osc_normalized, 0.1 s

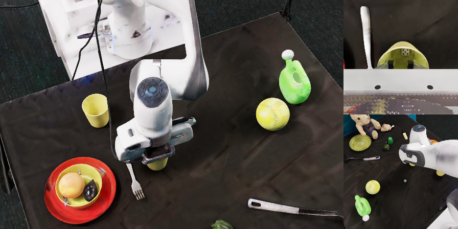R 541 -133 67, -2 -1 -100, 5 100 -1, 22. Camera 1083 -324 1126, -50 22 -84, 40 91 0

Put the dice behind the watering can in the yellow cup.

[-0.021, 0.039, 0.091, 0.000, -0.004, 0.016, 0.40]
